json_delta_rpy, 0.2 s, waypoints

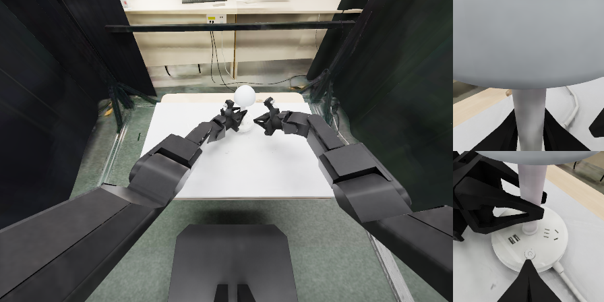R 671 -101 67, 49 71 -50, 82 -57 -1, 0. L 717 -47 84, 68 -73 -2, -73 -68 1, 22. Base. Camera 216 26 585, 51 0 -86, 0 -100 0

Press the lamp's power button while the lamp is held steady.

{"right": {"position": {"x": 0.0, "y": 1.0, "z": -0.7}, "rotation": {"roll": -0.1, "pitch": -0.1, "yaw": 0.1}}, "left": {"position": {"x": -0.1, "y": 0.1, "z": 0.0}, "grip": 0.04}}
